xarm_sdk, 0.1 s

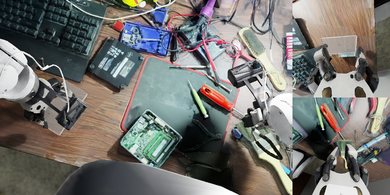R 381 -201 92, 13 15 -98, 62 -79 -4, 19. L 279 261 47, -9 -30 -95, -94 34 -2, 81. Camera 184 5 1008, 18 5 -98, 26 -97 0
right.set_servo_cartesian([380.6, -201.0, 92.1, -177.8, -11.0, 37.7])
right.set_gripper_position(136)
left.set_servo_cartesian([278.6, 260.6, 46.7, -179.0, -18.1, -110.3])
left.set_gripper_position(570)

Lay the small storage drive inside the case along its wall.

right.set_servo_cartesian([394.0, -211.9, 96.7, -186.1, -10.2, 41.2])
right.set_gripper_position(152)
left.set_servo_cartesian([274.9, 303.9, 41.2, -179.6, -21.0, -108.3])
left.set_gripper_position(605)
